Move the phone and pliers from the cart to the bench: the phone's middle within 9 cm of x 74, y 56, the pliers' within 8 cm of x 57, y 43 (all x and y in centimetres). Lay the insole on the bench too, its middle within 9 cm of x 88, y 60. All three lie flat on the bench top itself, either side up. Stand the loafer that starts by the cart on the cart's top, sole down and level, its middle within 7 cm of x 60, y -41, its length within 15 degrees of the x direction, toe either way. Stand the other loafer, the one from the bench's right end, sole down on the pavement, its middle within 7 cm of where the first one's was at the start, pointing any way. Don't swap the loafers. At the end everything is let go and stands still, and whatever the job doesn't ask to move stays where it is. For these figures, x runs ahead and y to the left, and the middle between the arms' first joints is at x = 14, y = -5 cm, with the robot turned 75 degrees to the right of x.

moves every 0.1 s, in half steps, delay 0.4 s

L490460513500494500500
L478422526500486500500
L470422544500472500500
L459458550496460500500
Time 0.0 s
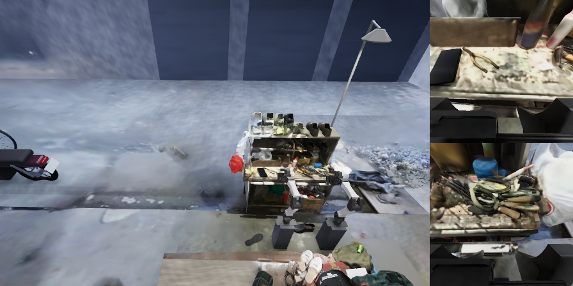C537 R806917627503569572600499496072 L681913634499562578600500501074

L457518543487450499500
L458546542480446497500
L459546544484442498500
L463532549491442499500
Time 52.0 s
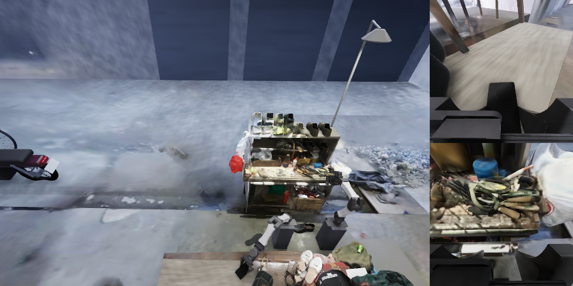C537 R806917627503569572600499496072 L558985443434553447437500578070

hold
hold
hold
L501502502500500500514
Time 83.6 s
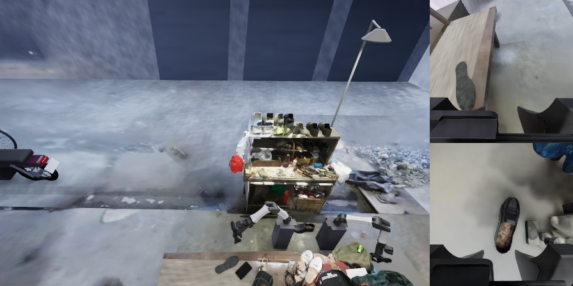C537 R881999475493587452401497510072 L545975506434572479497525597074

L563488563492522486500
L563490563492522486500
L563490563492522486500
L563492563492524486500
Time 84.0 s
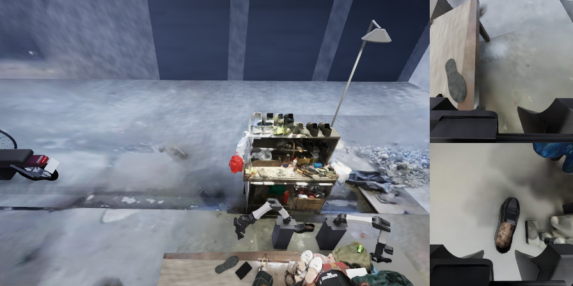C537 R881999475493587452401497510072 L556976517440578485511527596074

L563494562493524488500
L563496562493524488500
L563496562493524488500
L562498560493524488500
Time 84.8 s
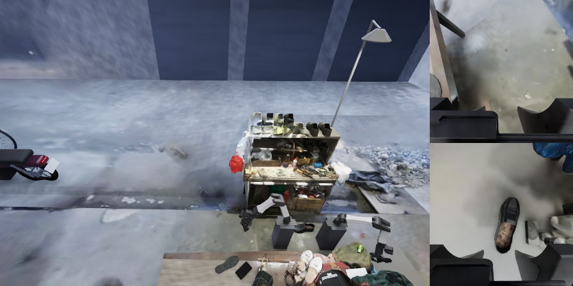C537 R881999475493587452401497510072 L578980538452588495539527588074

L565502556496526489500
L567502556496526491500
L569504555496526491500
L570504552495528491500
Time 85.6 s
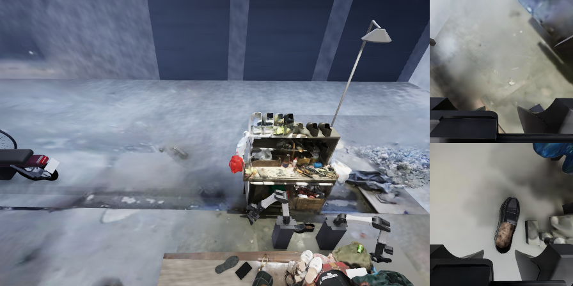C537 R881999475493587452401497510072 L600985557465594503565522572074

L578504534495528491500
L578504536495530491500
L578502536495530491500
L577502537495530493500
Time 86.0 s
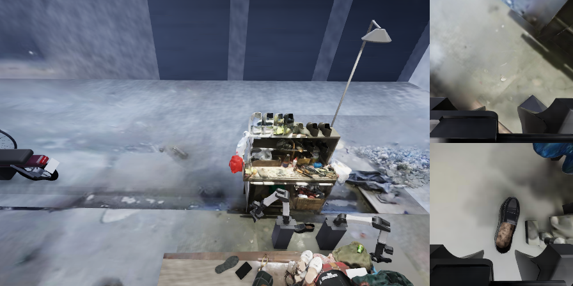C537 R881999475493587452401497510072 L612988564473596505578519560074

L577502537495530493500
L578502536496528495500
L578502536496528495500
L578500534497526497500
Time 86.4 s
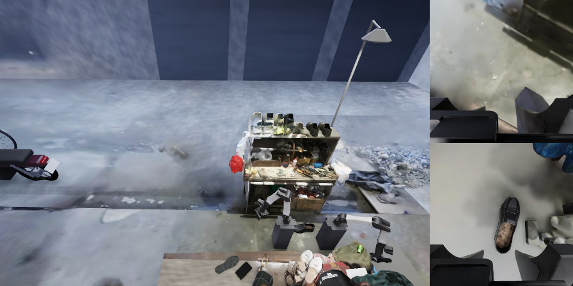C537 R881999475493587452401497510072 L626990570480598506588515545074

L577500532497526497500
L577498532497526499500
L578498530497526499500
L580496529499526498500
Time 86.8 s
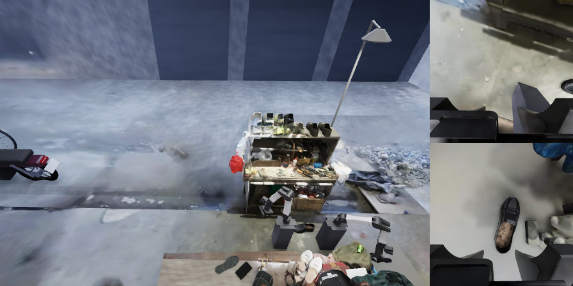C537 R881999475493587452401497510072 L639991576486599506596512526074

L581496526499524498500
L582496524500524500500
L583496521502524499500
L584498517502524499500
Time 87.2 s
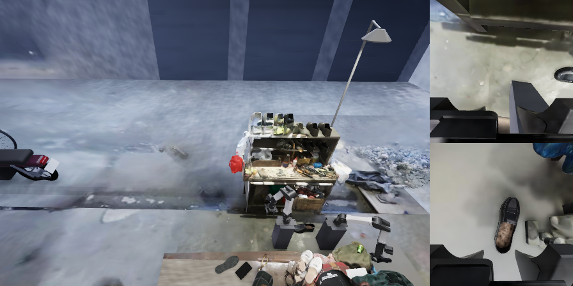C537 R881999475493587452401497510072 L653992581490599506599510506074

L583498515502524499500
L583498515502524499500
L583500510501524497500
L585502510503524497500
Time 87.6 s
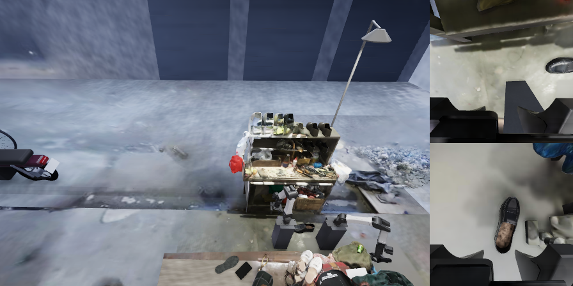C537 R881999475493587452401497510072 L666992585492599507599509486074

L583504510503522497500
L587504513504524494500
L592506516506524493500
L593506518507524491500
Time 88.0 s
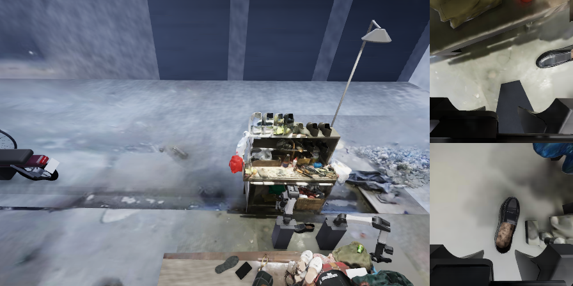C537 R881999475493587452401497510072 L680993586494599508594508468074

L596508514507526491500
L596510510506524489500
L595512506504524488500
L574508508504516488500
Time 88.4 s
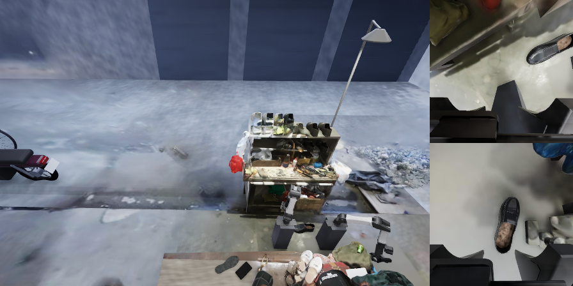C537 R881999475493587452401497510072 L692994585496600508587508451074

L563506508504512488500
L558506505505510490500
L556506502503510490500
L553506503503510490500
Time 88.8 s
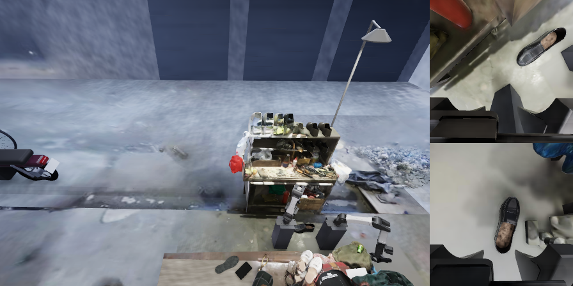C537 R881999475493587452401497510072 L705996584500600510577506437074

L547504505503506490500
L541502506501506491500
L538502504501504491500
L536502503501504491500
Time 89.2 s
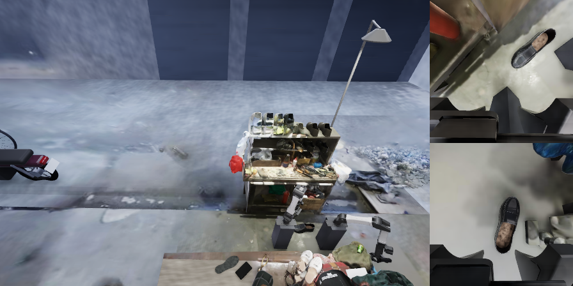C537 R881999475493587452401497510072 L711997584503599510573505431074

L535502501501506491500
L535502501502506493500
L532500505502504493500
L526500507502502493500
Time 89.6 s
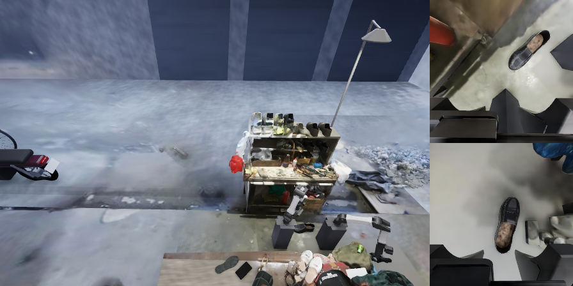C537 R881999475493587452401497510072 L715998584505599510570504429074

L520498507502498493500
L517498506500498494500
L517498504
L517498504
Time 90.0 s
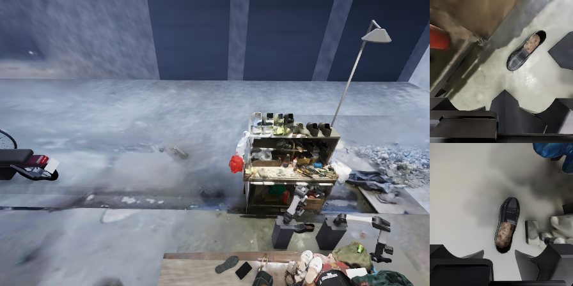C537 R881999475493587452401497510072 L717998583506599510568504427074

L514500503
L510500503
L504500500
hold
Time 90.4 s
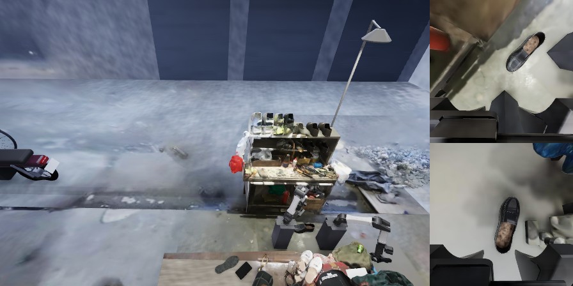C537 R881999475493587452401497510072 L718998583507599510568503427074

hold
hold
R496506491500502500500 L524518506502510493500
R493514483500504500500 L547536512503518486500
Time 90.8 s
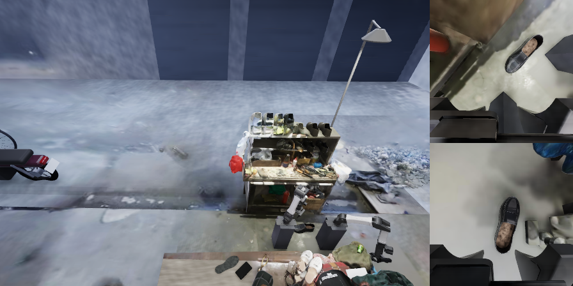C537 R881999475493587452401497510072 L719998584508599510569502427074

R491518478500506500500 L562548517505524479500
R489526472500510500500 L574552519505528474500
R487532471501510502500 L580550523508530471500
R484534476503510501500 L580546525508530471500
R481534479503510501500 L582546522509532469500
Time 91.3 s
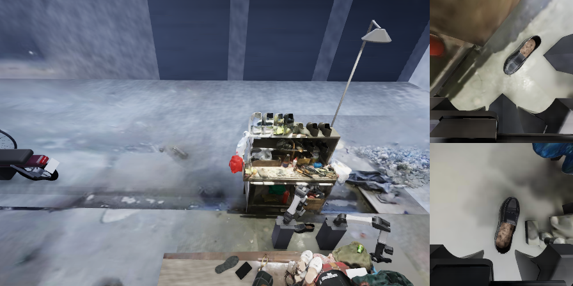C537 R881999474493587452401497510072 L722999584511599509566500425074

R479534478503512501500 L583548519509532469500
R481534479501512502500 L575546516510532470500
R481536479501512502500 L576548513510532470500
R479536480501512502500 L578550513509534469500
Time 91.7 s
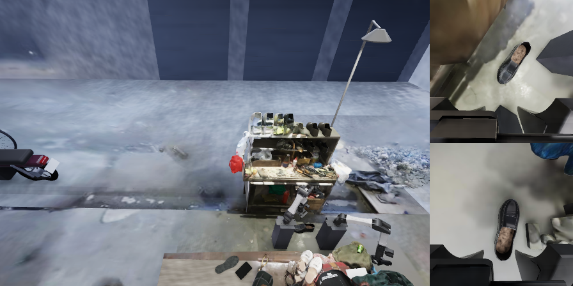C537 R880999470491587452401498514072 L732999585523597508556493417074

R479534480501510502500 L573544512510530470500
R477534479501512502500 L573548510510532470500
R476534477501512502500 L574550508509532469500
R479532480501512502500 L567546506508530471500
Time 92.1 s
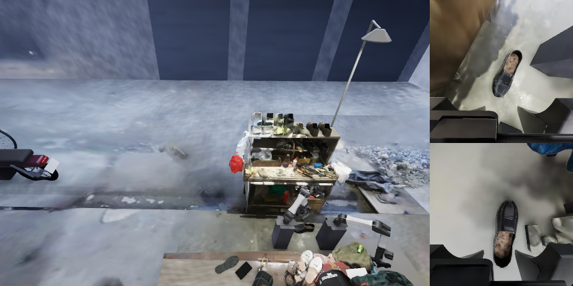C537 R878999467489588453402498519072 L742999586536593506543489410074

R478534481501512502500 L563550501508532471500
R476534482501512502500 L558548499508532471500
R476534483501510502500 L556548500509530473500
R479528489501508502500 L538530498507522480500
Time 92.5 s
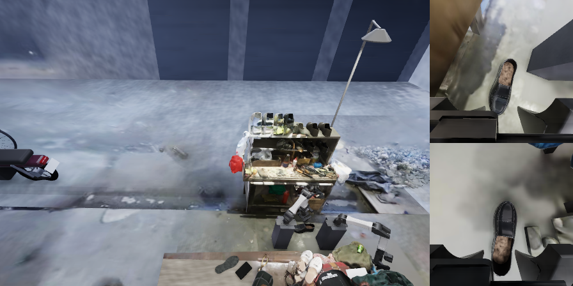C537 R875999464487588454403498523072 L751999587549587502529486405074

R481524490501508502500 L531524497508520482500
R487522490501508502500 L527520498508518482500
R487522490498508501500 L525524497507516484500
R486522491499506503500 L517524493504514488500
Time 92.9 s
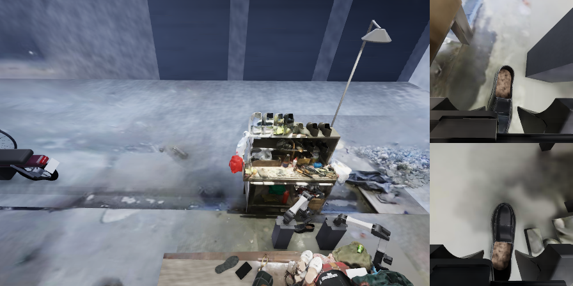C537 R873999462485588455404498527072 L759999587559581497515486402074

R483522494501506502500 L514518492505514490500
R483522494501506502500 L513516495505512490500
R484522493499506503500 L511516496505512492500
R486520492499506503500 L509516495503510492500
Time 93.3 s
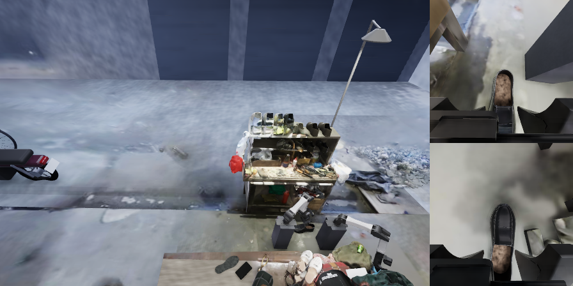C537 R872999460484588455404498529072 L762999587565576495507487401074

R488520492499506503500 L509516495504510494500
R489518494 L504512494502508495500
R487516494 L502508495503508497500
R486516497 L499504496
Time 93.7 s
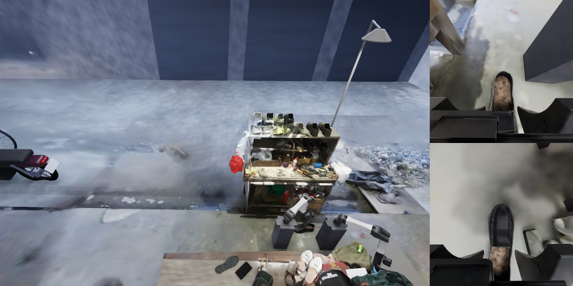C537 R871999460483588455405497530072 L764999586568573493502488401074

R486516497 L499502496
R486516497 L497504497
R487512499 L497504497
R489506500 L497504497
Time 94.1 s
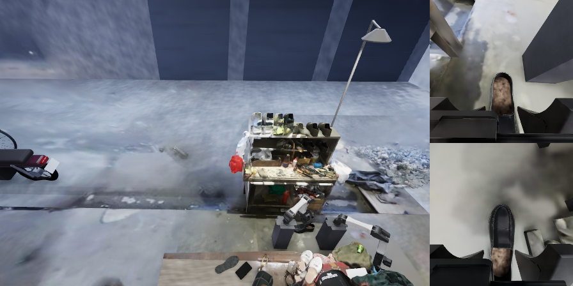C537 R871999459484588455405498531072 L766999586569571491499489401074

R495502498 L497504497
R500498496
hold
hold
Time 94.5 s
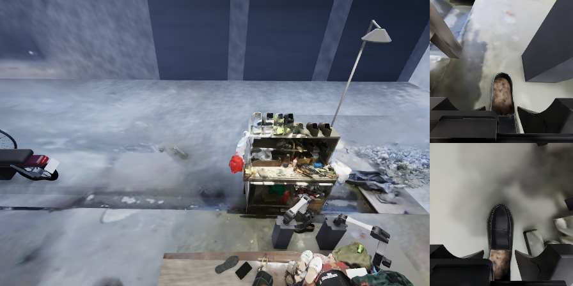C537 R870999459482588456405497532072 L766999586570571491498489401074

hold
hold
R498506501 L495504493498502501500
R494514502499502498500 L491510488498506501500
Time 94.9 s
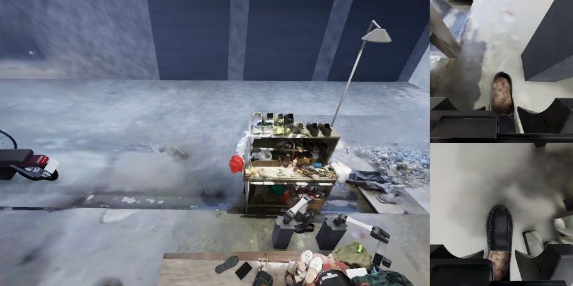C537 R869999459481588455406496533072 L765999586570571491497490401074

R494518502 L492516490498506501500
R496520501 L493520492
R501520497 L499518496
R506516493 L500516500
R511516489 L503516501
R508518493 L503516501
R506520493 L504518500
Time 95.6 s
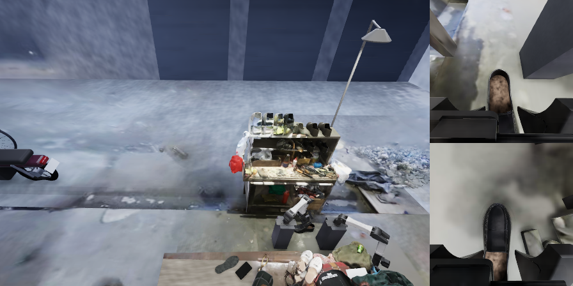C537 R868999460480588457406495534072 L764999584569571488495489401074

R506518493 L504518500
R506518493 L505516502
R504518494 L505516502
R503518497 L503516501
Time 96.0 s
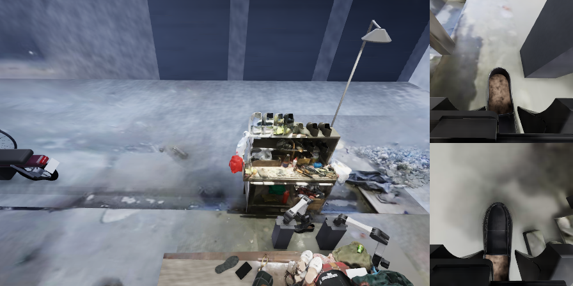C537 R868999460480588456406496534072 L764999584569571488494489401074

R501518497 L503516501
R499514498 L502512499
R500510500 L500506500
R500508500
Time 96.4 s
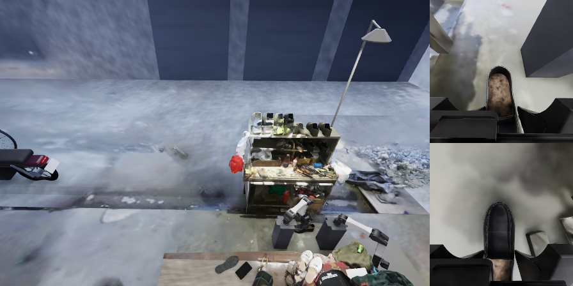C537 R869999459481588455406497534072 L765999584569571488494489401074

R500508500
R500508500
R500508500
R500508500
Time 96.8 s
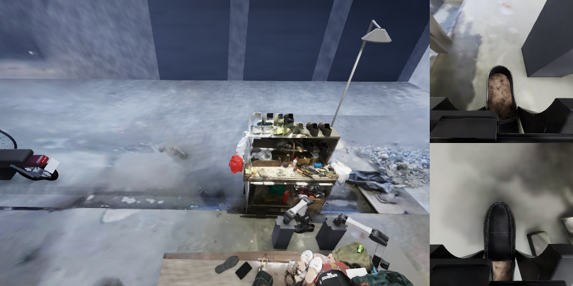C537 R869999459481588456406496534072 L765999584569571488494489401074

R500508500
R500508500
R500508500499498498460 L499502498500498500460
R500508500499498498460 L499502498500498500460
R498508501500500500460 L499500498500500500460
R498508501500500500460 L499500498500500500460
R498508501500500500460 L499502498498500501460
R498508501
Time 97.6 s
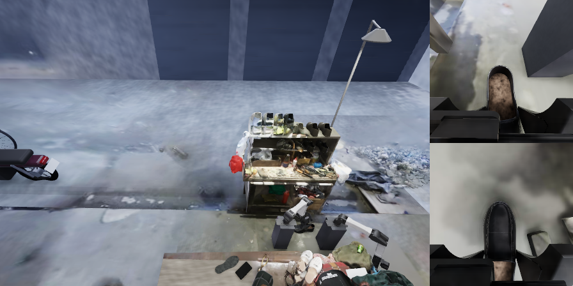C537 R870999459481588456406497534071 L765999584569571488494490401072

R498508501
R498508501
R498508501
R498508501
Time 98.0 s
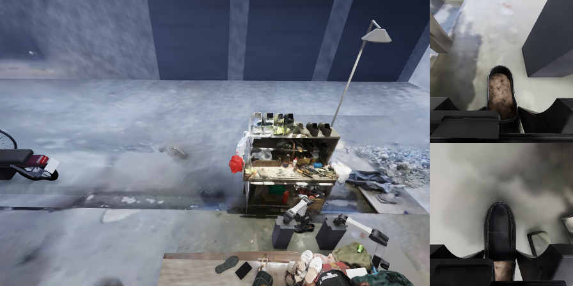C537 R870999458481588456406496534070 L765999584569571488494490401072

R498508501
R498508501
R498508501
R498492501 L499484496
R498478501 L500470496
R503462518501494502490 L504438499500498504490
R508444538501488504490 L517406511499496509490
R514436557503480507490 L532380526502494510490
R531428559500476506490 L551368549507494506490
R552422551497472503490 L555364558511494502490
R557426521493478498490 L537394546510494503490
R551422516490478497490 L510406526504494509490
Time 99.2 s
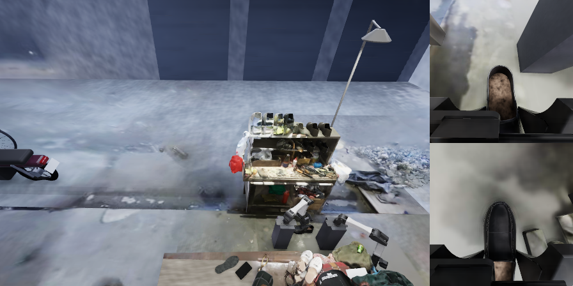C537 R866999463479588457406493533070 L760999579563576484495483401072

R543422522491478499490 L489412511500494517490
R533422534493476503490 L482404505499494520490
R532432528493478503490 L495408510502496512490
R535438523492480501490 L504408516507496506490
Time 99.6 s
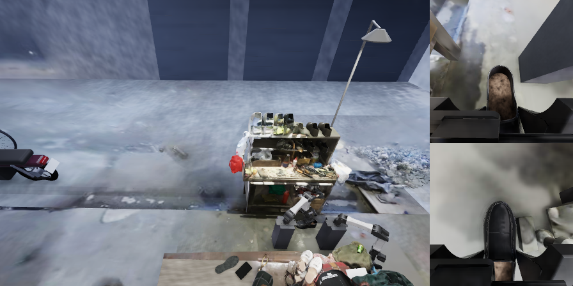C537 R867999475479589459403487521070 L768999586563577488498487401072

R530438516489482500490 L500418517507496506490
R528438511489484500490 L492426512505496507490
R527440504489486498490 L492434512504496505490
R532444500490488495490 L495440510506496504490
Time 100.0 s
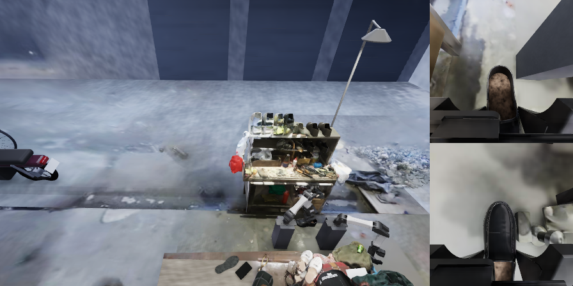C537 R868999483481588457402484511070 L765999584555582487501484401072

R533446496490488495490 L498446511507498502490
R532450494490490495490 L503448514508498499490
R532450494490490495490 L504446516508498499490
R533450496490490495490 L507446517507498497490
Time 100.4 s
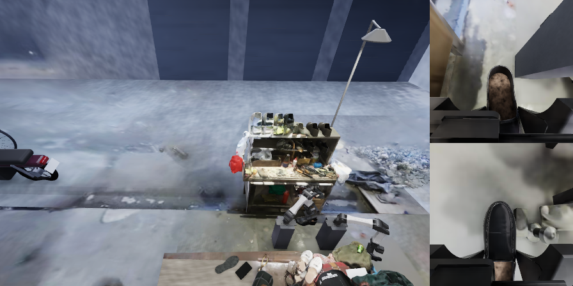C537 R867999488481588456402481506070 L764999584552585487504483401072

R531450497490490495490 L507446517507498497490
R531452492492490495490 L508450516507498497490
R532454488492492495490 L508456516507500497490
R532456483492494495490 L508462516509500495490
